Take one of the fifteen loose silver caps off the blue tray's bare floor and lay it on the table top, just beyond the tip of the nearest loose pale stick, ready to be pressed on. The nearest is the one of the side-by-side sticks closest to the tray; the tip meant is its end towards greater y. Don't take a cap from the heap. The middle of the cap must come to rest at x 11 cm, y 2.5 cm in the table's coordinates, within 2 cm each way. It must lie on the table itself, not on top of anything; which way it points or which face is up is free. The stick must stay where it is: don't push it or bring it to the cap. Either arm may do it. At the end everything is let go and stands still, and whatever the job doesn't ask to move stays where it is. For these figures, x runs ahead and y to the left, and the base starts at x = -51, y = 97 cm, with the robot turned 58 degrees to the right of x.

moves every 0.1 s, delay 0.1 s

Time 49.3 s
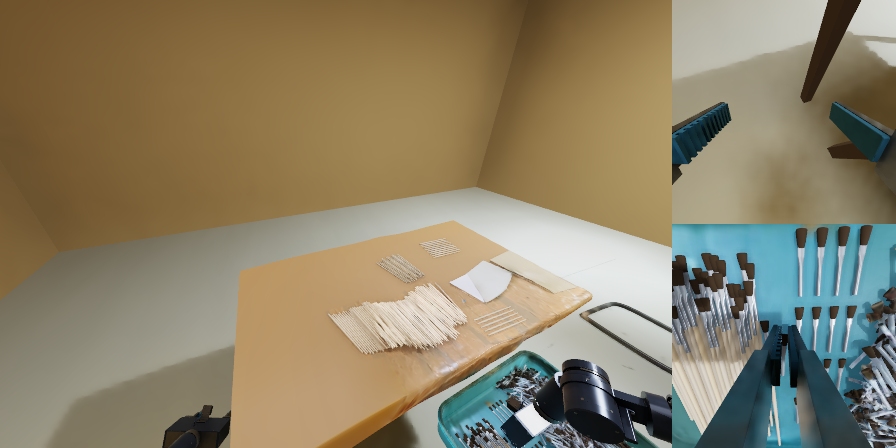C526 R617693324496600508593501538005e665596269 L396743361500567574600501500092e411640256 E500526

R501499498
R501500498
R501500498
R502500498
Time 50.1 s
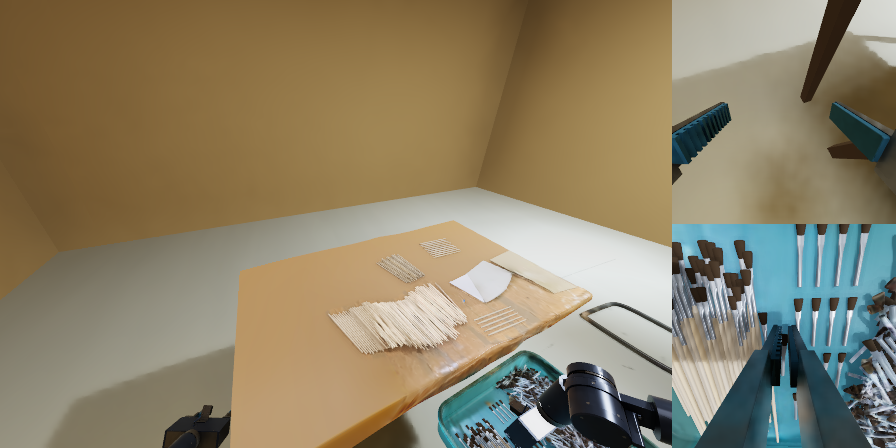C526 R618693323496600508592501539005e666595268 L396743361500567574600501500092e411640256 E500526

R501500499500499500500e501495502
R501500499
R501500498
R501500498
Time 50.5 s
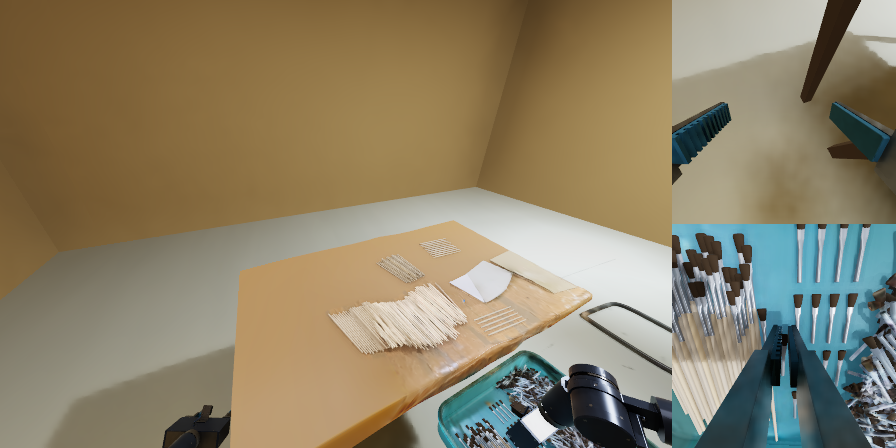C526 R619693322496600508592501539005e667594268 L396743361500567574600501500092e411640256 E500526

R501499498
R501499498
R501500498
R501500498
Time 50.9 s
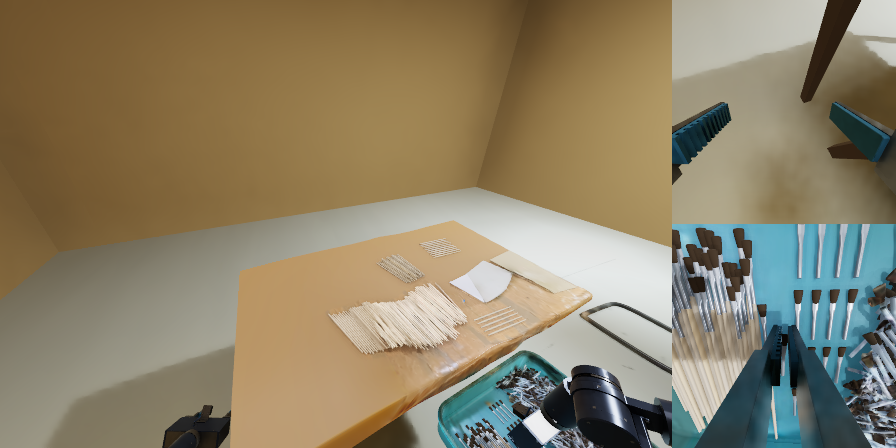C526 R619693321496600508592501539005e667594267 L396743361500567574600501500092e411640256 E500526

hold
R501500499500499500500
R501500498
R501500497
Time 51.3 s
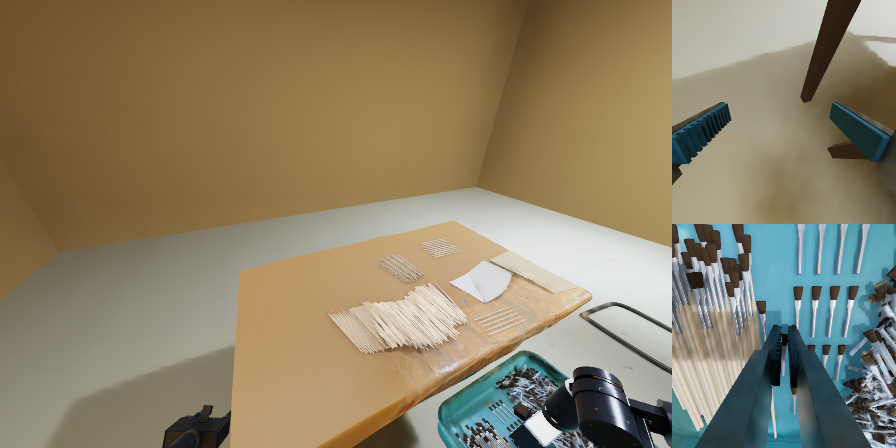C526 R619693320496600508592501540005e668593266 L396743361500567574600501500092e411640256 E500526

R501500498
R501500498
R501500498
R501500498
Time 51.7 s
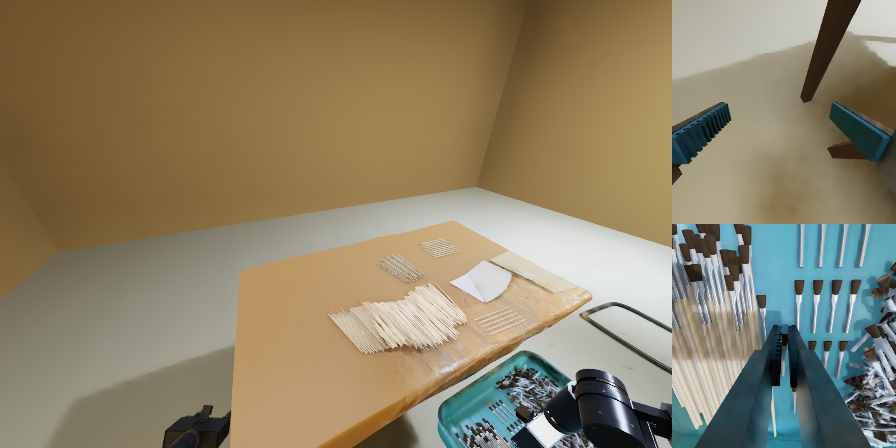C526 R620693319496600508592501540005e668593266 L396743361500567574600501500092e411640256 E500526

R501500498
hold
R501500499500499500500
R501500498
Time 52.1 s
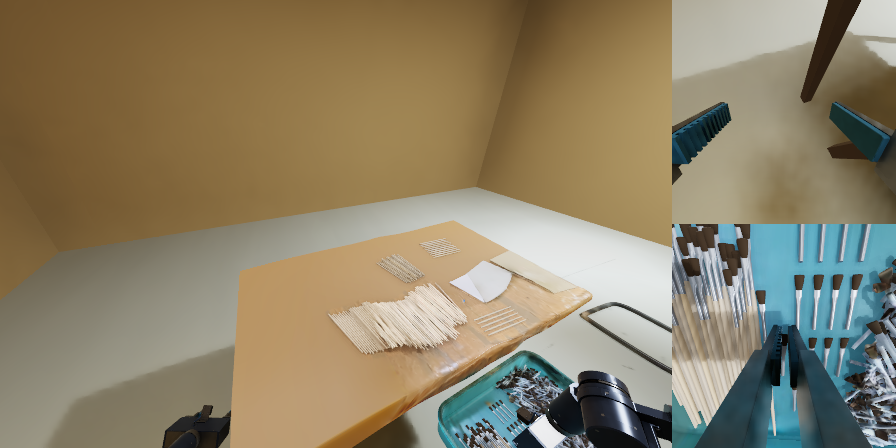C526 R620693319496600508591501541005e668593265 L396743361500567574600501500092e411640256 E500526

R501500498
R501500498
R501500498
R501500498
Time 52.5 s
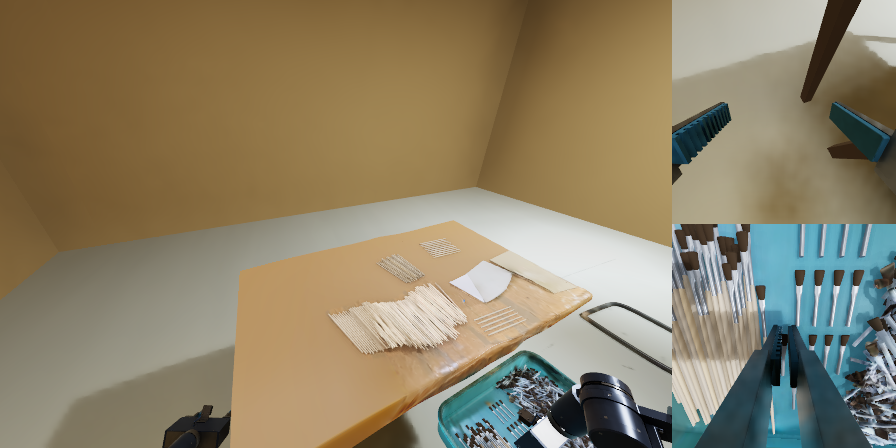C526 R621693318496600508591501541005e669593264 L396743361500567574600501500092e411640256 E500526

R501500498e502494501
R501500498e502494501
hold
R500500499
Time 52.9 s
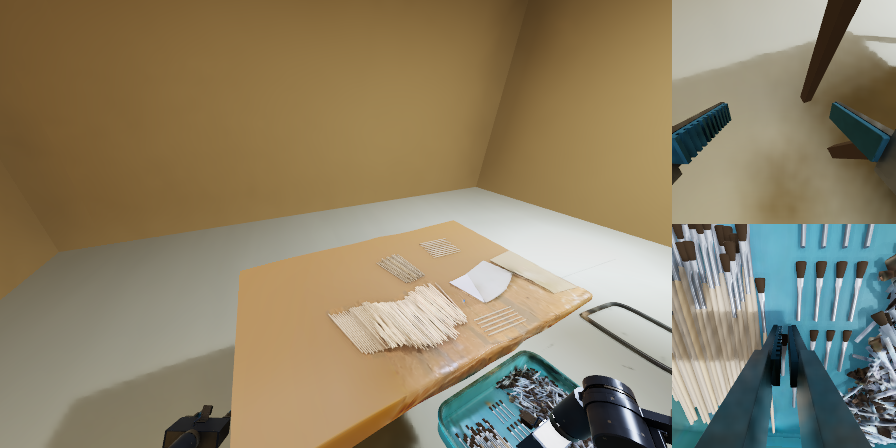C526 R621693317496600508591501541005e669591264 L396743361500567574600501500092e411640256 E500526

R500501499
hold
R501501500
hold
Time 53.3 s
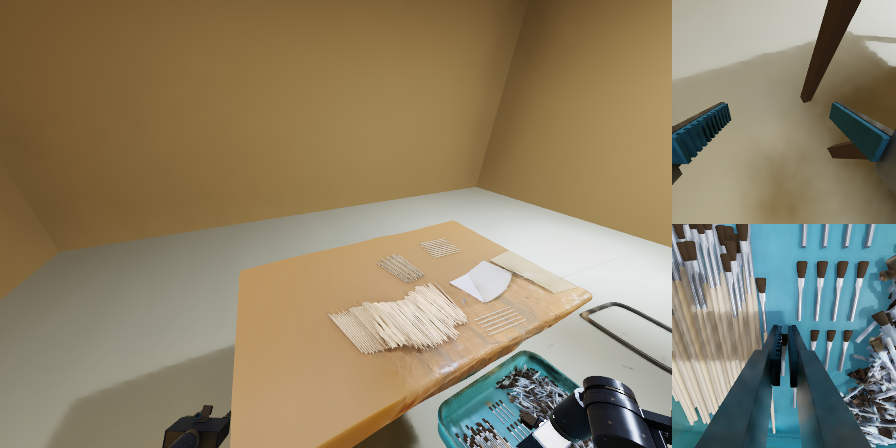C526 R621694317496600508591501541005e669591264 L396743361500567574600501500092e411640256 E500526

R500501500
R500501500
R500501499
R500501499
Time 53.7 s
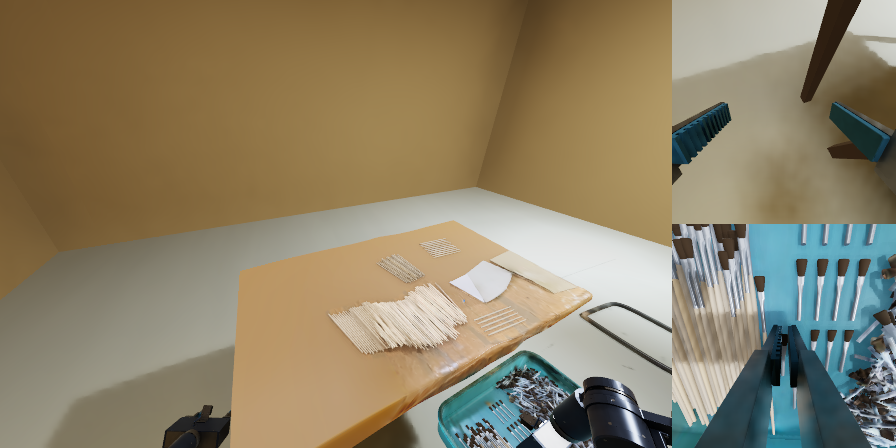C526 R621694317496600508591501541005e669592264 L396743361500567574600501500092e411640256 E500526

R500501500
R500501500
R500501499
R500500500
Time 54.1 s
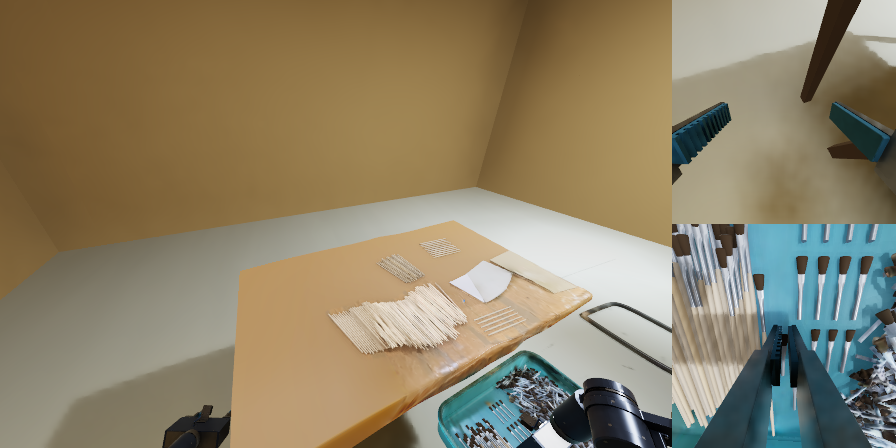C526 R621694317496600508591501541006e669592264 L396743361500567574600501500092e411640256 E500526

R500500500
R500499499
R500498499
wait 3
R500500500500500500514
R500500500500500500505
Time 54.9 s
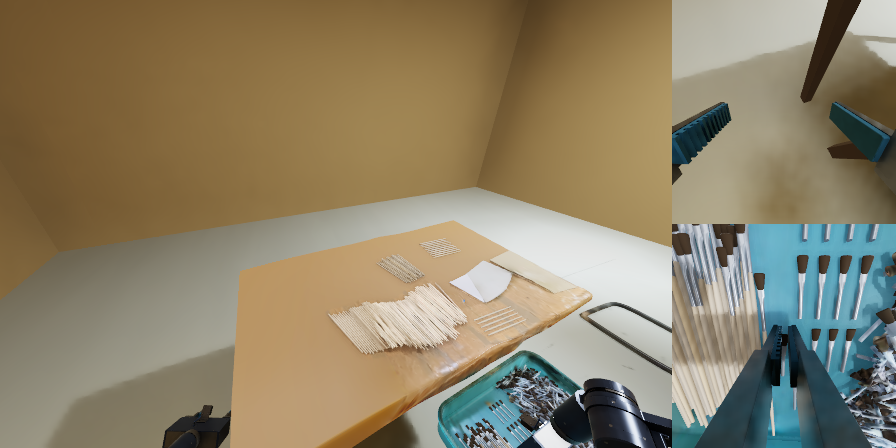C526 R621694316496600508591501541015e669592264 L396743361500567574600501500092e411640256 E500526

R500500500500500500495
hold
hold
hold
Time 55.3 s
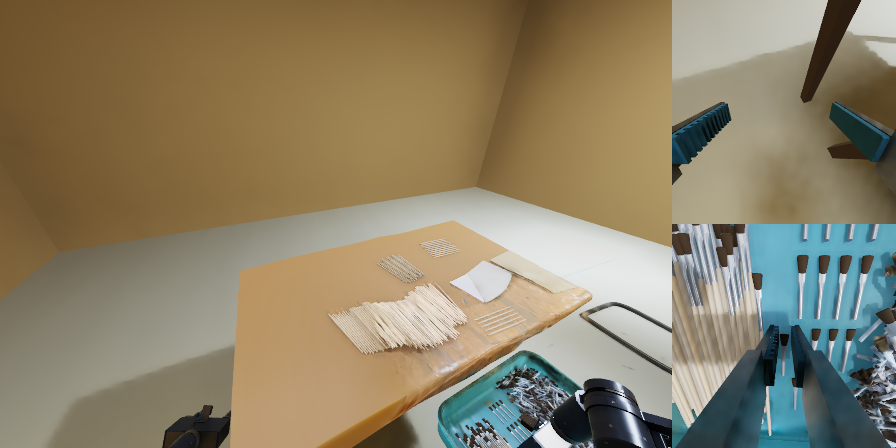C526 R621694316496600508591501541011e669592264 L396743361500567574600501500092e411640256 E500526

hold
R500497500
R500495499
R501497497
R503498495499501499500
R503498495498501499500
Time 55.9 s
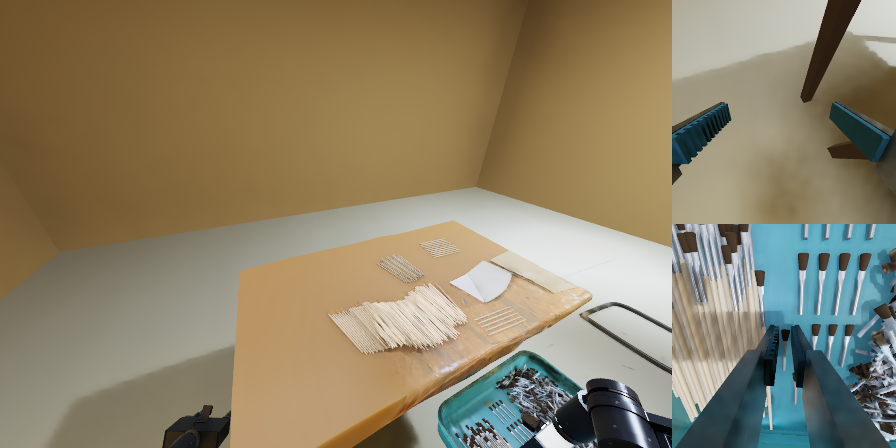C526 R621693315496600507591501541011e670591263 L396743361500567574600501500092e411640256 E500526

R501499496
R501500496499501500500
R502500496498501499500
R502499496
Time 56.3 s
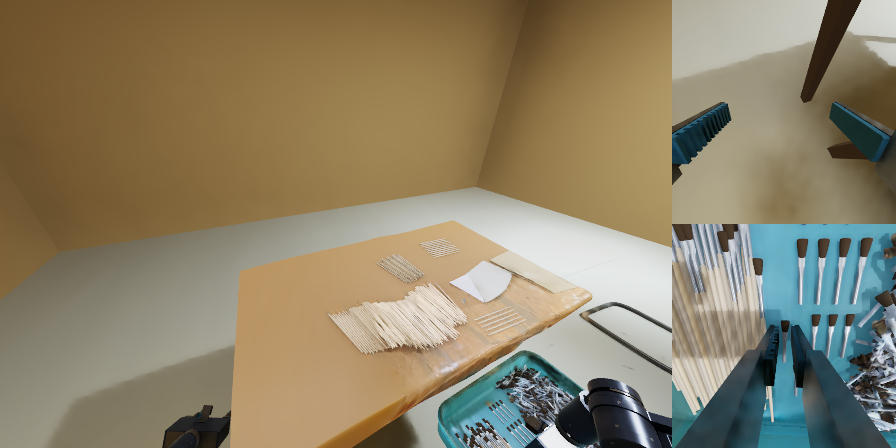C526 R622693313497600505592501540011e670591263 L396743361500567574600501500092e411640256 E500526

R501499497
R501500497499501500500
R501500497
R501500498
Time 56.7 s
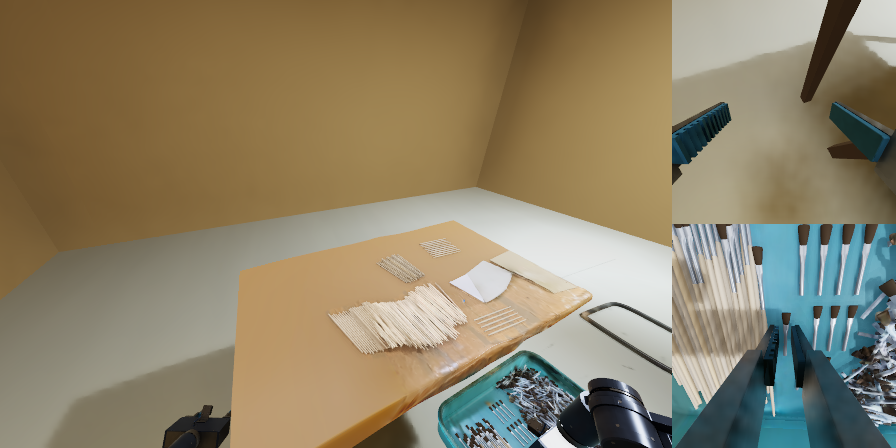C526 R623693312497600504592501539011e670591263 L396743361500567574600501500092e411640256 E500526

R501500498499500499500
R501500498
R501500498
R501500498499501500500
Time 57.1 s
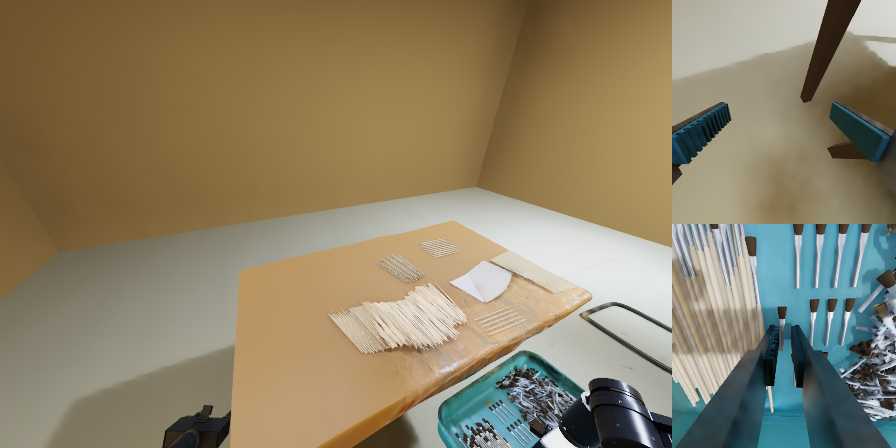C526 R624693311499600503592500539011e670590263 L396743361500567574600501500092e411640256 E500526

R501500497
R501500498
R501500498499500499500
R500500498
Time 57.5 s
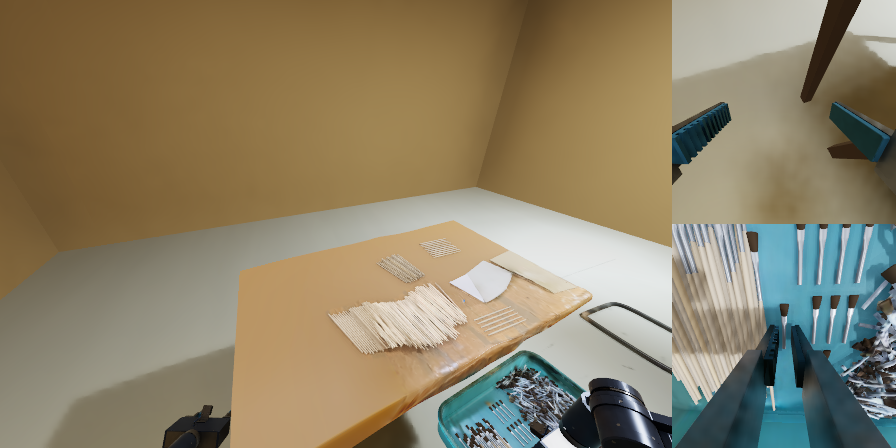C526 R624693310499600502593500538011e670590263 L396743361500567574600501500092e411640256 E500526

R500500498499501500500
R501500498
hold
hold
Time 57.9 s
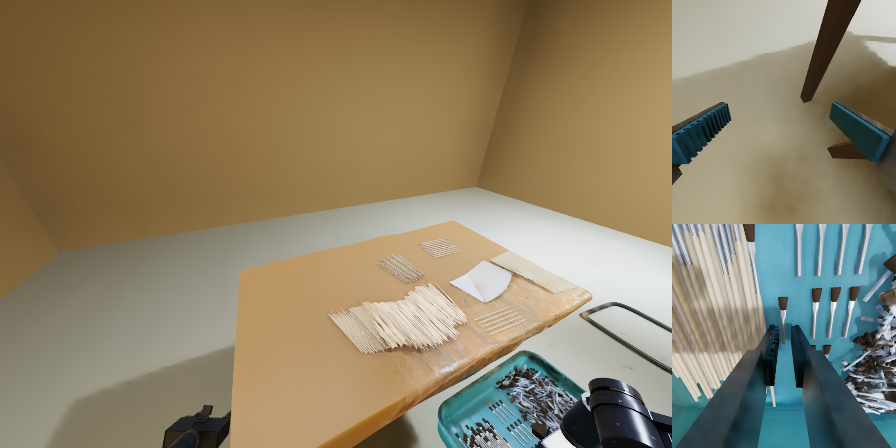C526 R624693309499600500593501537011e670590263 L396743361500567574600501500092e411640256 E500526

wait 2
R499500499
R499501498
hold
R499501499
R499501499
R500502500
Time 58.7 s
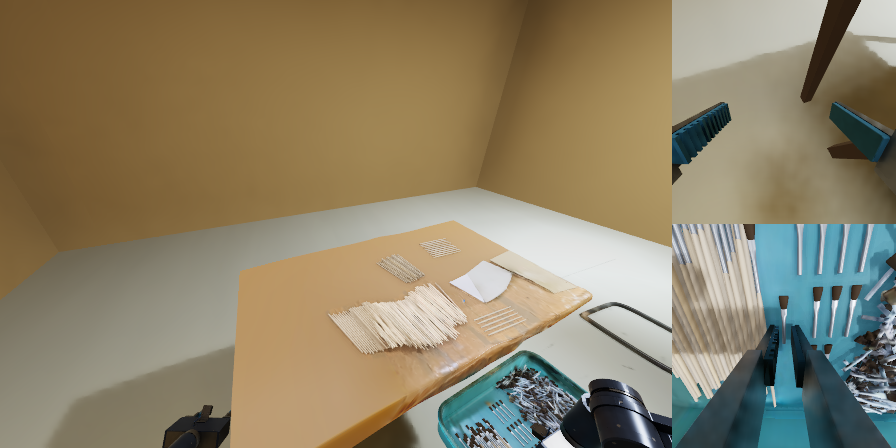C526 R624693309499600500593500537011e670590263 L396743361500567574600501500092e411640256 E500526

R500502500
hold
R500501500
R500502500
hold
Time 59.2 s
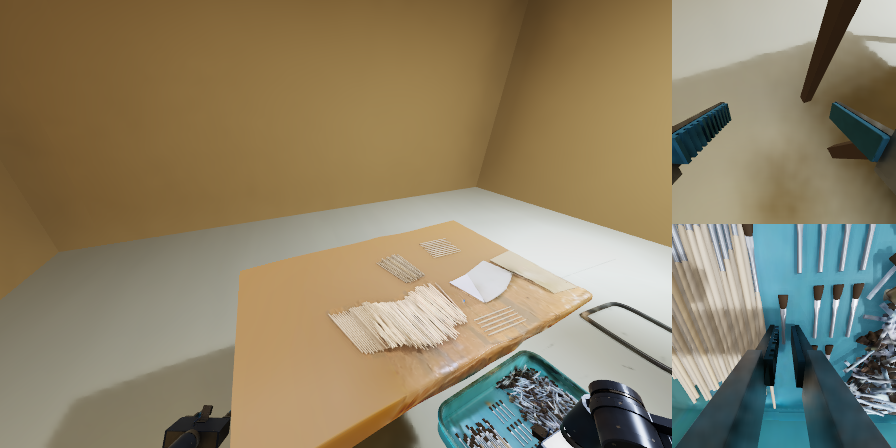C526 R624694309499600500593500537011e670591263 L396743361500567574600501500092e411640256 E500526

hold
R500501500
R500502500
hold
R500501500
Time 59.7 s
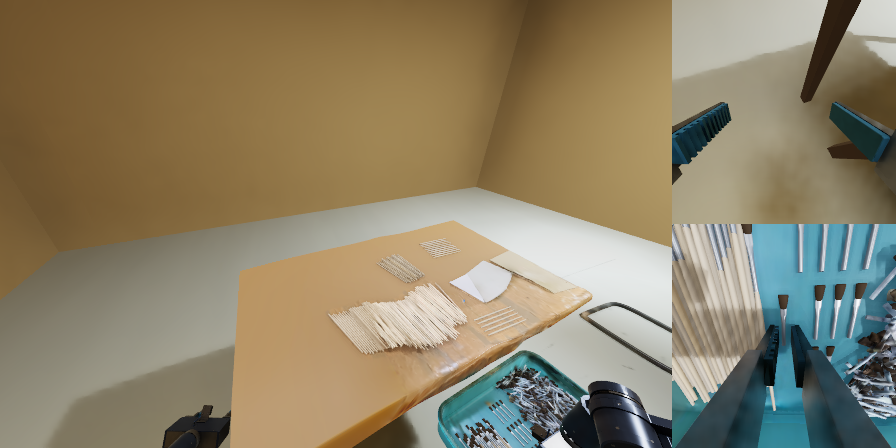C526 R624694309499600500593500537011e670591263 L396743361500567574600501500092e411640256 E500526

R500502500
hold
hold
R500501500
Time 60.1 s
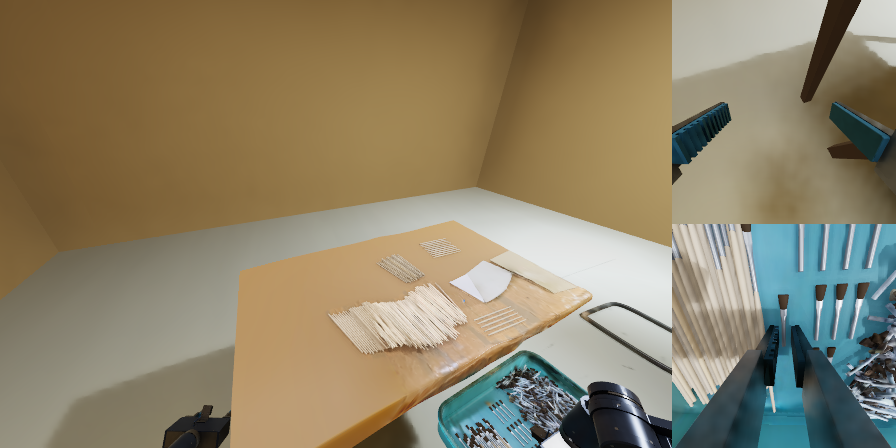C526 R624695309499600500593500537011e670591263 L396743361500567574600501500092e411640256 E500526

R500502500
R500500500
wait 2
R500499499
R500498499
hold
R500500500500500500495
R500500500500500500495
R500499500500500500495
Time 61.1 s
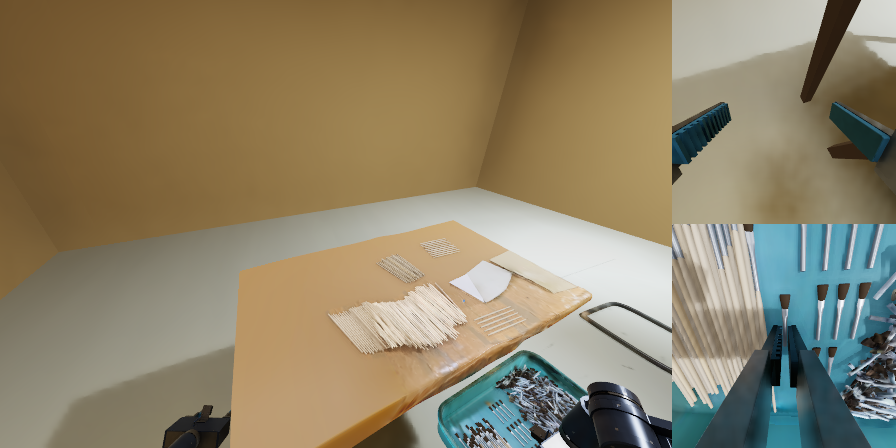C526 R624695309499600500593501537005e670591263 L396743361500567574600501500092e411640256 E500526

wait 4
R500500500500500500505
hold
hold
hold
R500491501
R499482502
R498470506501501500500
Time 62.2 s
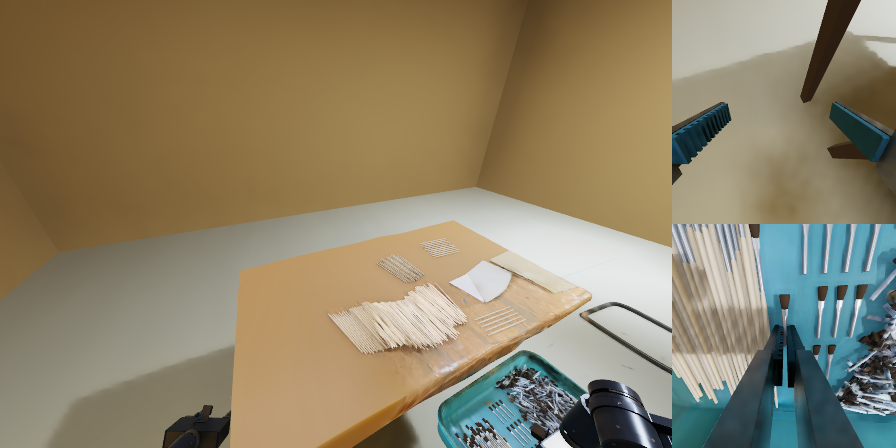C526 R623692309499600500593501537003e670590263 L396743361500567574600501500092e411640256 E500526

R497460510502502500500
R496455514503502501500
R495453516504503501500
R494452518504504501500e499500504
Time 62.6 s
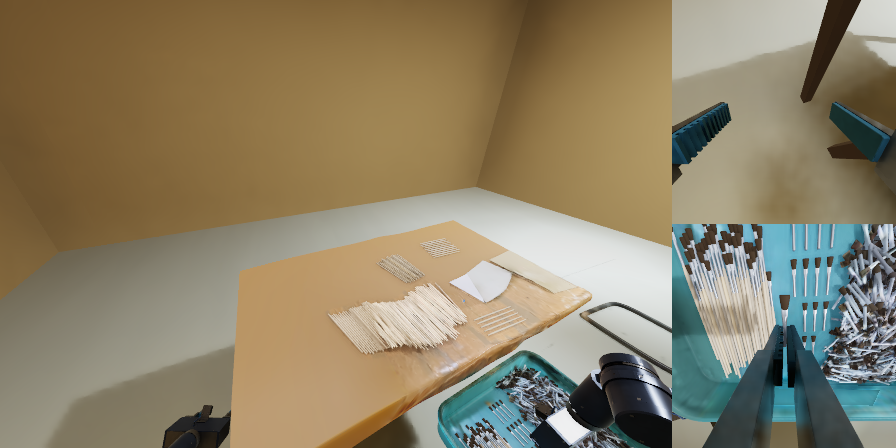C526 R622675314498600503594500534003e672586264 L396743361500567574600501500092e411640256 E500526

R493453520504503501500e496504508
R490453520504503502500
R491454521504503501500
R491455523504503501500
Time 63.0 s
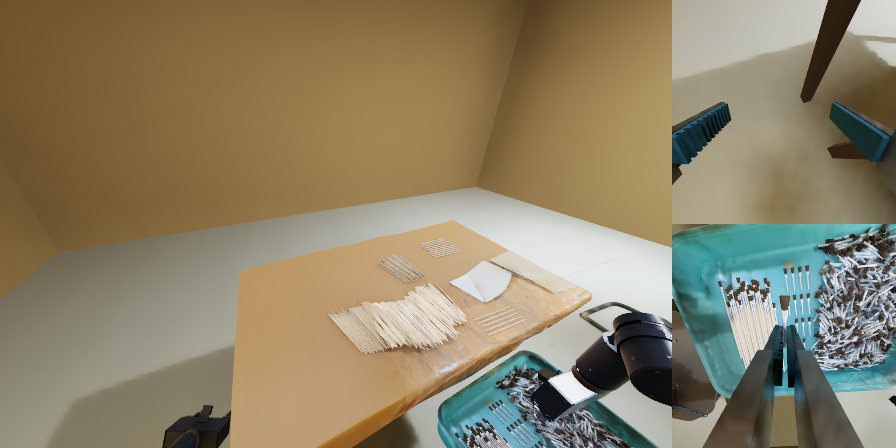C526 R619652323497599510596500528003e670585269 L396743361500567574600501500092e411640256 E500526

R489454524504504501500e486504526
R488456525504504501500e482507529
R485458526504503502500
R486463524503502501500
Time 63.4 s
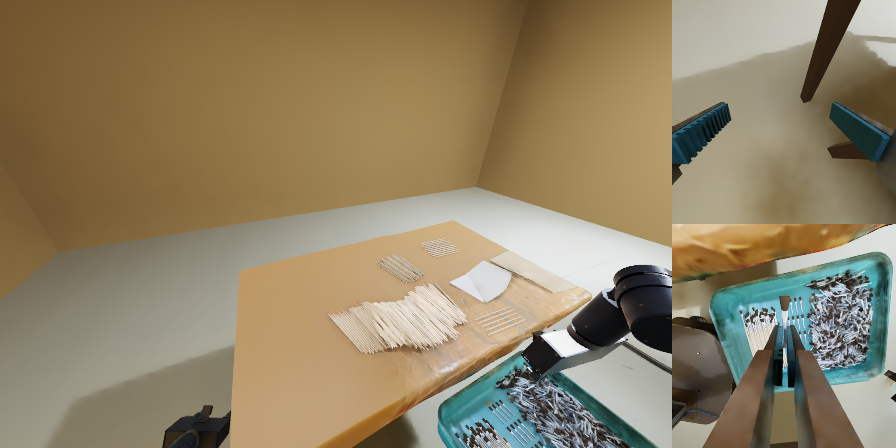C526 R615635332496599515597500523003e664585278 L396743361500567574600501500092e411640256 E500526

R487470522503502501500e472512531
R492485511
R496497503
hold
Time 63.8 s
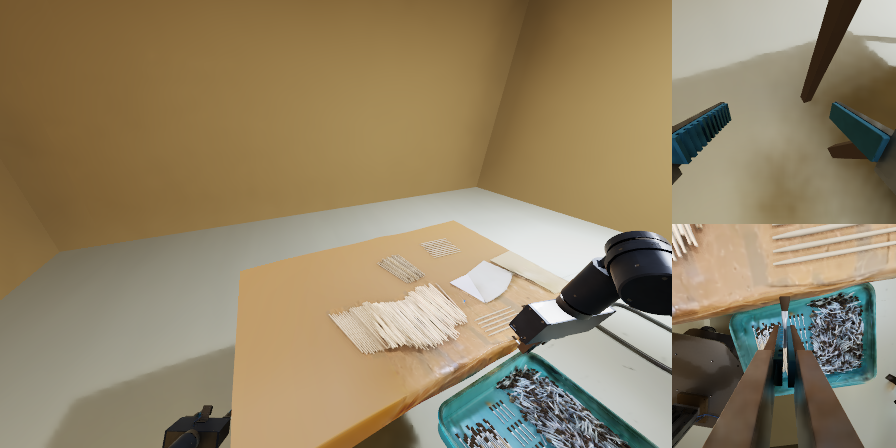C526 R610625339495598519598501521003e656587287 L396743360499567574600501500092e411640256 E500526

hold
hold
R499499504e496501504
R496500514499501499500e486505512
R491502523498502499500e473510522
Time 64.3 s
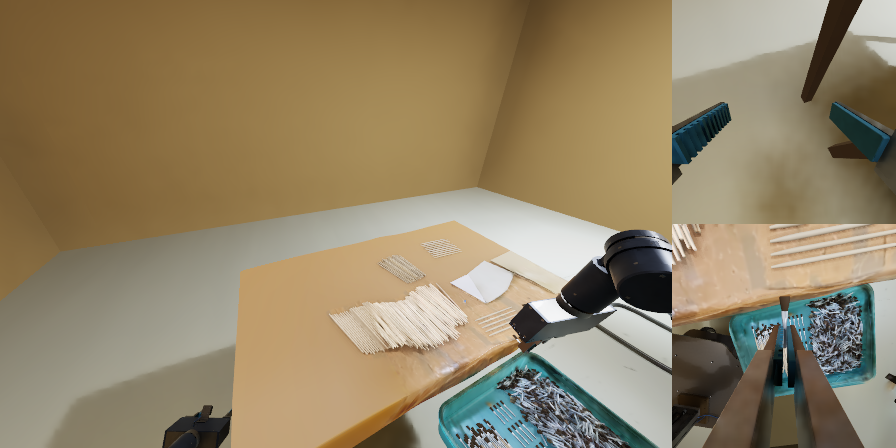C526 R610625341496598518598500520003e654588289 L396743361500567574600501500092e411640256 E500526

R486505526497503500500e463515526
R481511523494503500500e455517526
R479516514491503499500e451516524
R478518506490502498500e454514519
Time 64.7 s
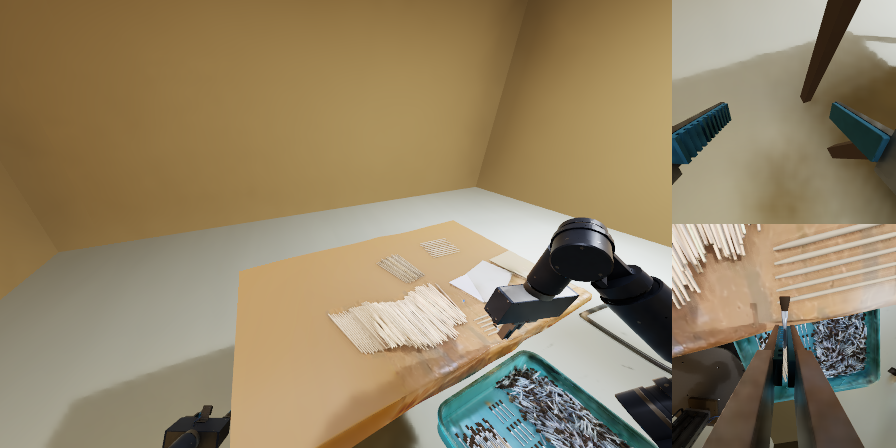C526 R603629351498600510599501515003e637594299 L396743360499567574600501500092e411640256 E500526

R480516500490501499500e461511513
R486511498493500499500e475507507
R495504499e492503502
hold
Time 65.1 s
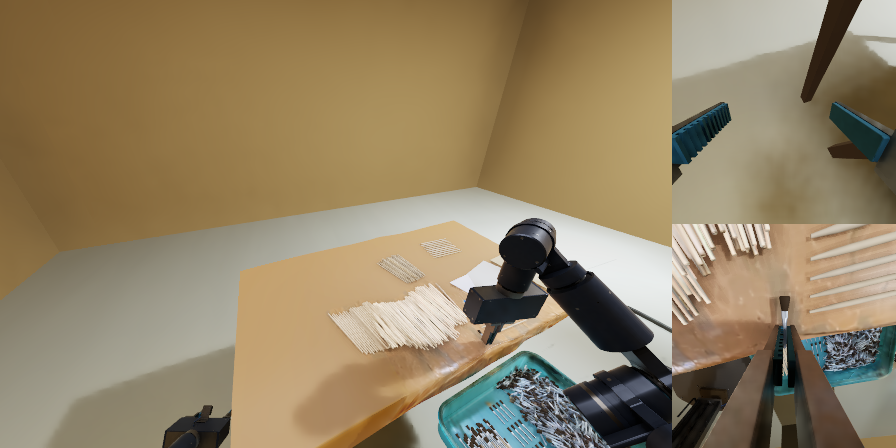C526 R597634351500600500599500514003e625597304 L396743360499567574600501500092e411640256 E500526

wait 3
R500501500
R500502500
R500502500
R500503500
R500503500e507498498
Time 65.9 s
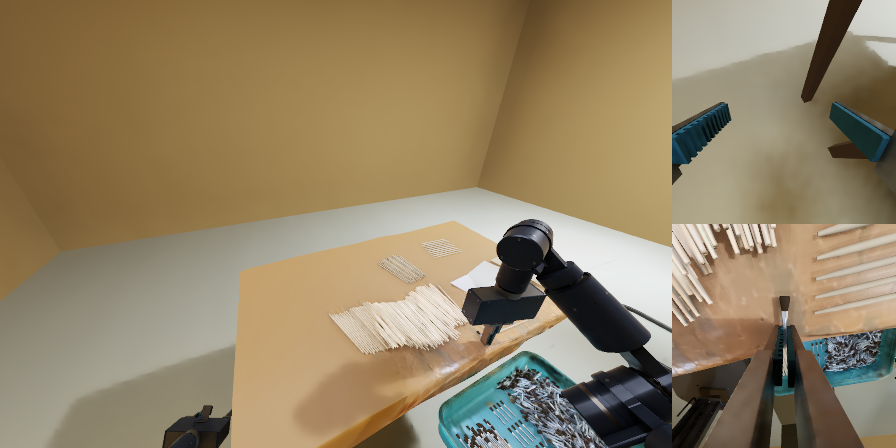C526 R597635351500600499599500514003e625597304 L396743360499567574600501500092e411640256 E500526

R500502500e508497498
R500502500
hold
R500501500
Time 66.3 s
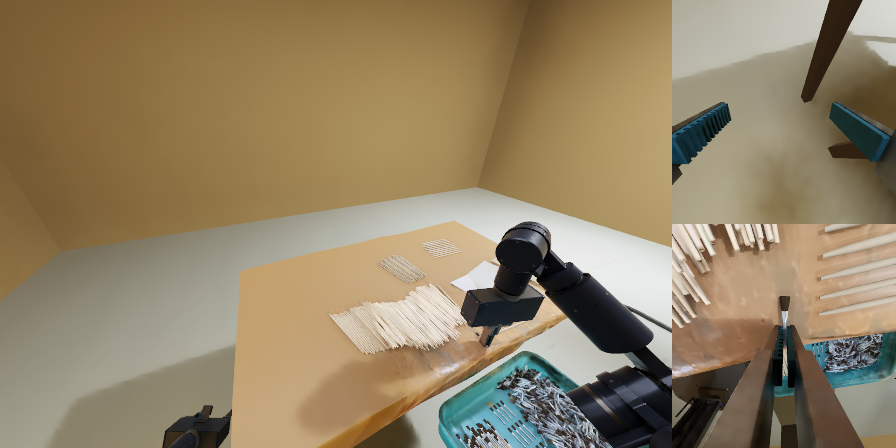C526 R597636351500600499599500515003e626597303 L396743360499567574600501500092e411640256 E500526

R500502500
R500502500
hold
hold
hold
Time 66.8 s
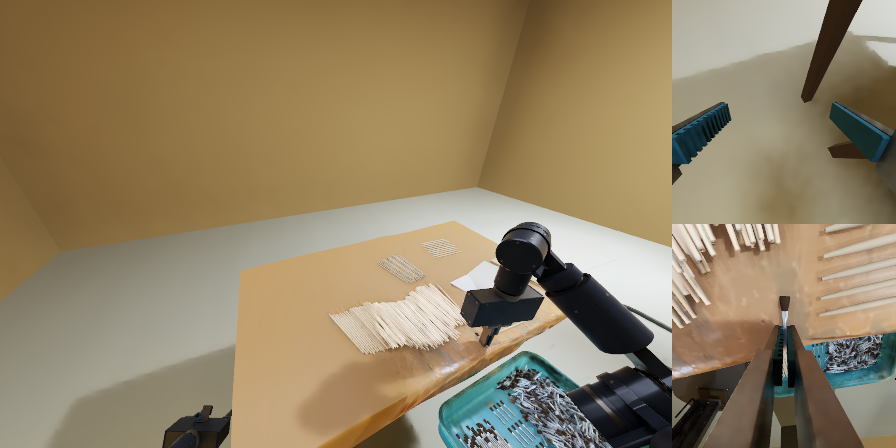C526 R597636351500600499599500515003e626597303 L396743360500567574600501500092e411640256 E500526

R500499500
R500498500
hold
R500500500500500500514
R500500499500500500513
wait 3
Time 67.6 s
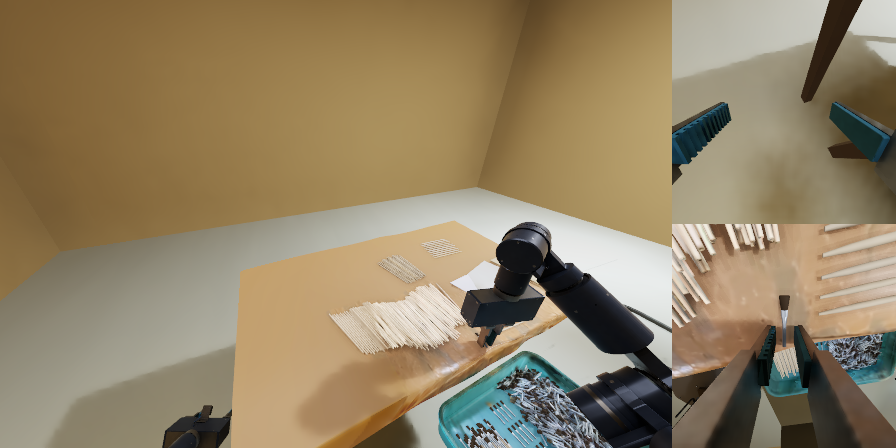C526 R597636350500600499599500515016e626597303 L396743360500567574600501500092e411640256 E500526

hold
R500494500
R500488500502500500500
R500479499505500501500
R501472497508500501500
R501472496508500501500
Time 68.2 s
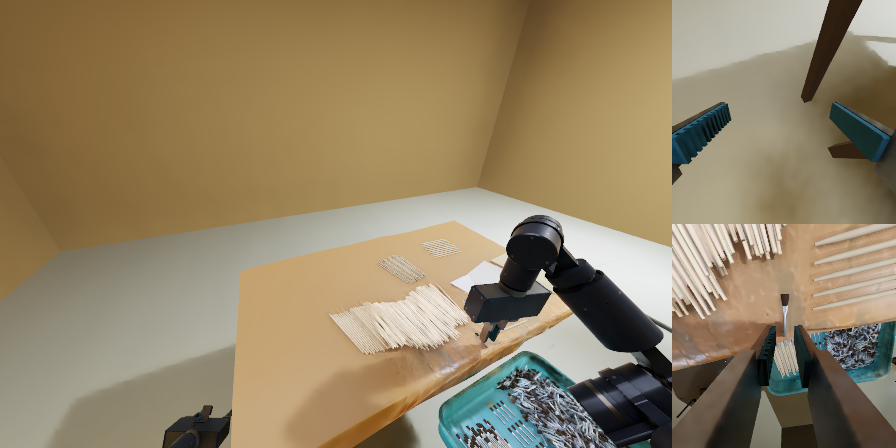C526 R597629350499600505599500515016e627595304 L396743360499567574600501500092e411640256 E500526

R502474494508500501500
R501486497505500501500e511493498
R500497499e509494498
hold
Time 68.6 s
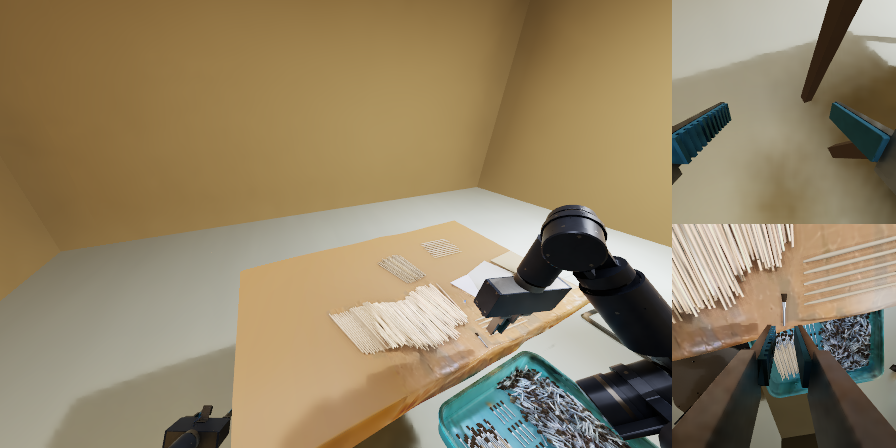C526 R597621348498599513599500514016e630593303 L396743360500567574600501500092e411640256 E500526

hold
hold
hold
hold
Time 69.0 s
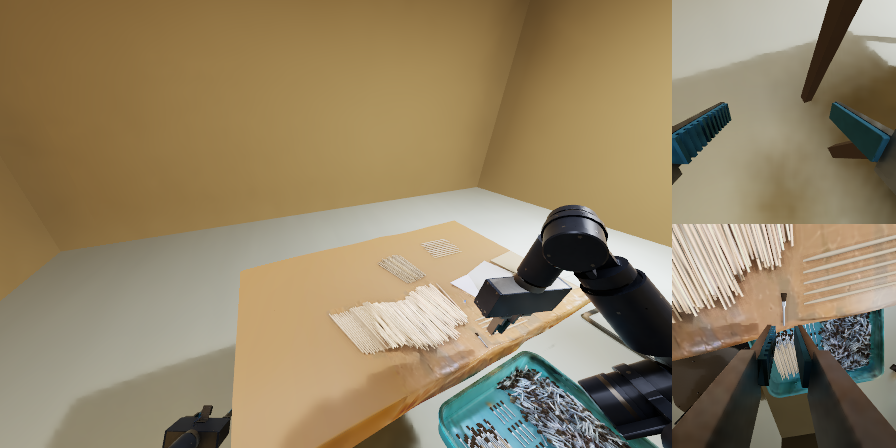C526 R597621348498599513599500514016e631593303 L396743361500567574600501500092e411640256 E500526

hold
hold
hold
hold
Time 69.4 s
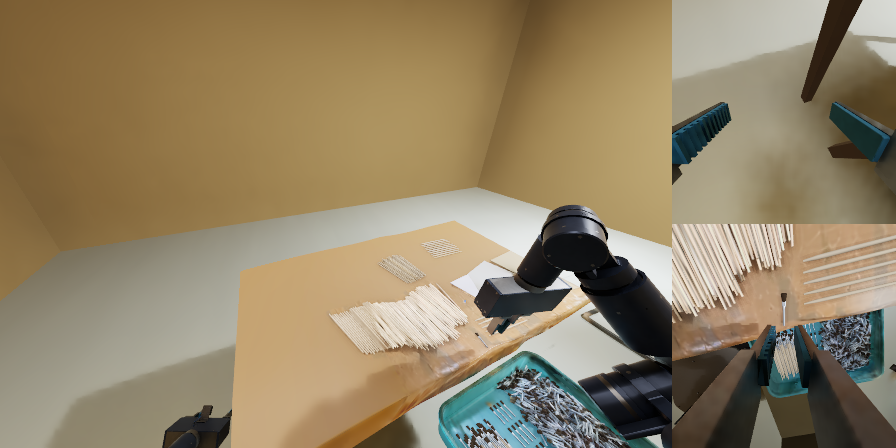C526 R597621348498599513599500514016e631593303 L396743361500567574600501500092e411640256 E500526

hold
hold
hold
hold
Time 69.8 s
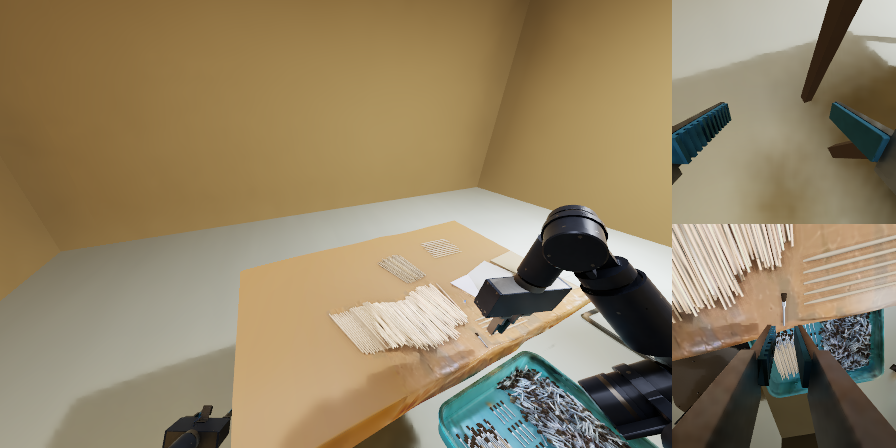C526 R597621348498599513599500514016e631593303 L396743361500567574600501500092e411640256 E500526

done
